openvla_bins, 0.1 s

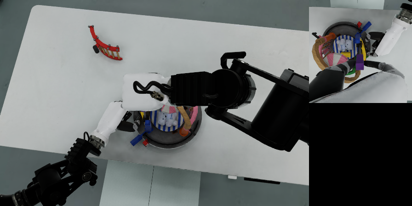R -30 12 581, 0 35 94, -100 -8 4, 12, tips -25 138 199, -32 170 214, -39 127 163, -60 130 156, -82 134 150. L -42 39 775, 90 3 44, -1 -100 8, 0, tips 29 123 188, 30 160 196, 37 127 148, 58 132 142, 80 136 135. Camera 773, -1 -29 -96

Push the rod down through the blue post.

128 129 130 128 128 128 0 128 128 128 128 128 128 128 128 128 128 128 128 128 128 128 128 128 128 128 128 128 0 128 128 128 128 128 128 128 128 128 128 128 128 128 128 128
